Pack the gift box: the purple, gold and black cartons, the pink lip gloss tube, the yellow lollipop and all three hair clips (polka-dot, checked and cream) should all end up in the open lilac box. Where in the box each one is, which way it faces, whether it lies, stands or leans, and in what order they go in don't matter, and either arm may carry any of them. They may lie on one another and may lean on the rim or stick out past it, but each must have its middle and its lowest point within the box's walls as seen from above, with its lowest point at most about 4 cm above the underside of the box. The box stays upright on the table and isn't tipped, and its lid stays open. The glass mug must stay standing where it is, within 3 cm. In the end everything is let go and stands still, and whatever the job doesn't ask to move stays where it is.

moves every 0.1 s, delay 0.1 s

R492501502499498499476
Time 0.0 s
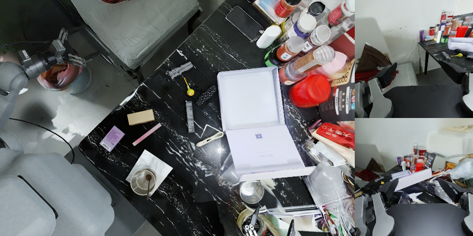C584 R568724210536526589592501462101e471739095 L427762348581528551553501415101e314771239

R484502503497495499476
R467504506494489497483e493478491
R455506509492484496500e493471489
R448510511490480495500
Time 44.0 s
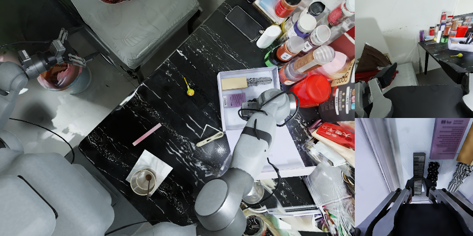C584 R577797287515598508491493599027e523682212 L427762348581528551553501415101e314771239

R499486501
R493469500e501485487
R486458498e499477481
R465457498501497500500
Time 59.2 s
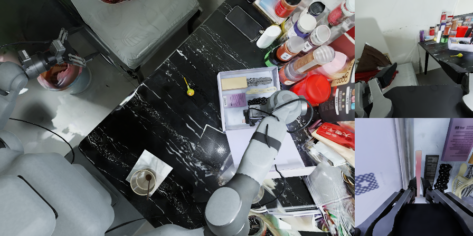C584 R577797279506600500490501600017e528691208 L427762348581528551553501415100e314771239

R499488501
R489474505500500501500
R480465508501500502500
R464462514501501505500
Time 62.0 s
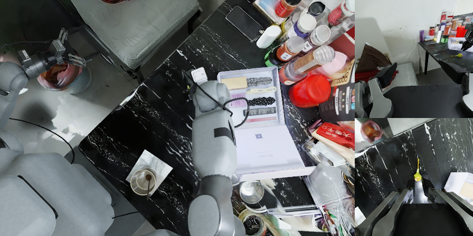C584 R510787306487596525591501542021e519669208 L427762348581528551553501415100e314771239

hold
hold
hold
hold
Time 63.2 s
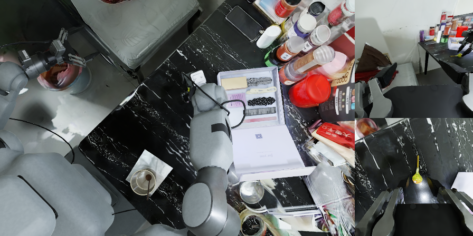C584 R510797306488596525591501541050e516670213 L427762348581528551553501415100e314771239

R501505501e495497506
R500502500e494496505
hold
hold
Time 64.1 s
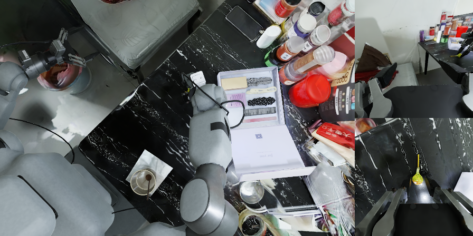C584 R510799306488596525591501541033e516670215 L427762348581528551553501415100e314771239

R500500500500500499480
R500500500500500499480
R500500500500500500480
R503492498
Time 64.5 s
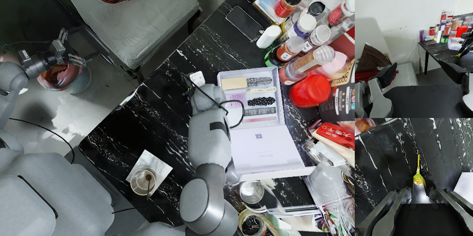C584 R510799306488596525591501541026e515669215 L427762348581528551553501415100e314771239

R505484495
R518473481499495500490
R528467467498491500490
R542467462499488500490
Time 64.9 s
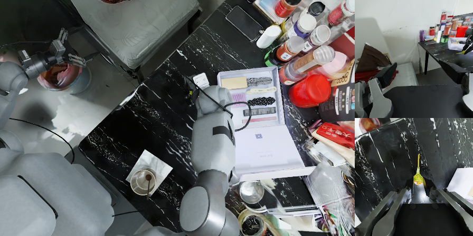C584 R514791300486596522589502546026e515666210 L427762348581528551553501415100e314771239

R544471460498484500490
R553474466497483499490
R557473475497483499490
R562478485498484499490
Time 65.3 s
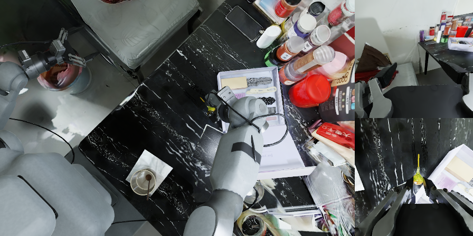C584 R531780284480597514574506567026e517662202 L427762348581528551553501415100e314771239

R564486490498485499490
R550512495498490499490
R535533499499493498490
R516542497499496500490e512532510
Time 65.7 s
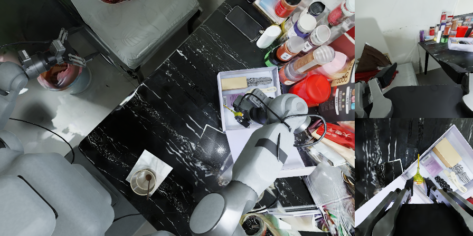C584 R553778280479598507559507581026e520671207 L427762348581528551553501415100e314771239

R507539498e510526505
R502531501
R500525500
R500516500
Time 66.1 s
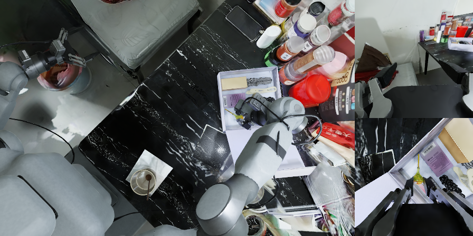C584 R556793279479597506557508582026e523680210 L427762348581528551553501415100e314771239

R500511500
R500506500
R500503500
hold
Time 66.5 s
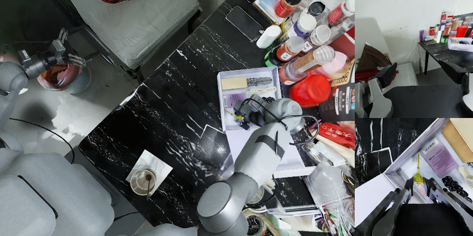C584 R555796279478597506557508582026e524682210 L427762348581528551553501415100e314771239

hold
R500501500500499499514
R500500500500500500509
R499493501500500500507
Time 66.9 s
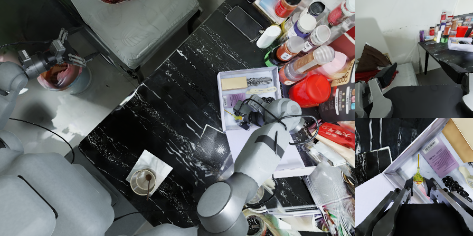C584 R556797279479598506557507582031e524682210 L427762348581528551553501415100e314771239

R500487501
R499471501
R498459501
R493444503500500498500
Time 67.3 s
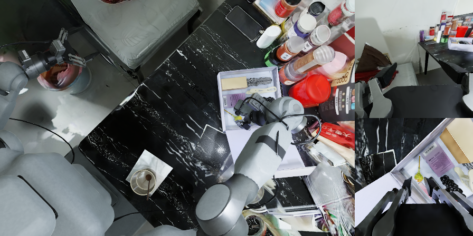C584 R555789279479598505557508582035e522678209 L427762348581528551553501415100e314771239

R487438503500500496500
R467448507499499494500
R450463508498499493500
R437481507498498493500
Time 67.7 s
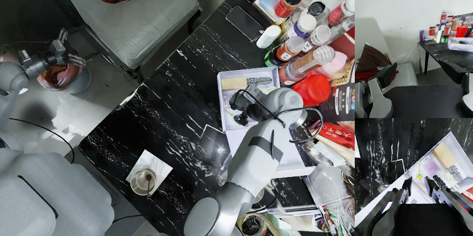C584 R547768281486599504558505581035e516663205 L427762348581528551553501415100e314771239

R434490507498498493500e478471493
R437497504497498494500e484481496
R442497506498498495500
R456500504499498497500
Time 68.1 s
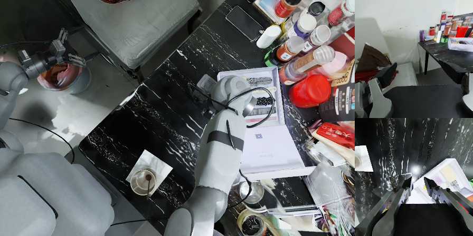C584 R523764285496600501558501581035e507651204 L427762348581528551553501415100e314771239

R465504503499498498500e496497502
R481508501e503503501
R488509502
R497506500
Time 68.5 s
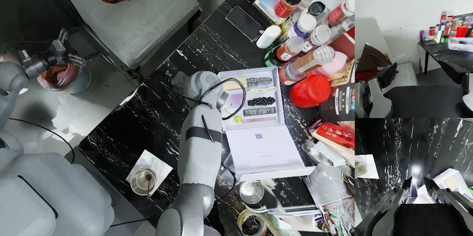C584 R511765286498600500557501582035e505650205 L427762348581528551553501415100e314771239

R498502500
hold
hold
hold
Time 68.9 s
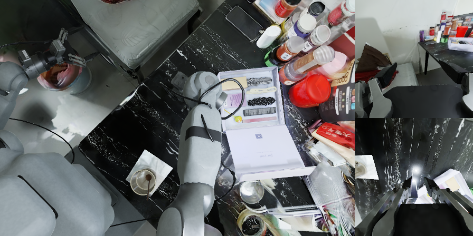C584 R511766286498600500557501582035e505650205 L427762348581528551553501415100e314771239

hold
hold
hold
hold
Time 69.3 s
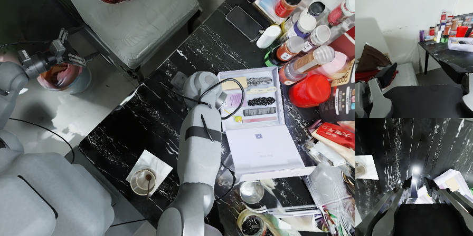C584 R510766286498600500557501582035e505650205 L427762348581528551553501415100e314771239

hold
hold
hold
hold
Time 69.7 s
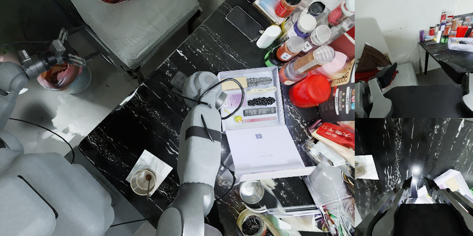C584 R510766286498600500557501582035e505650205 L427762348581528551553501415100e314771239

hold
hold
hold
hold
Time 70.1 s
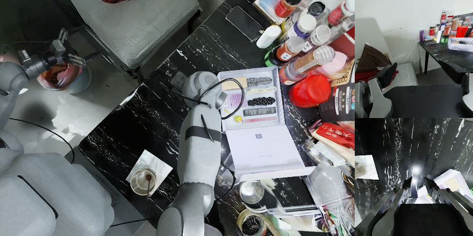C584 R510766286498600500557501582035e505650205 L427762348581528551553501415100e314771239

done
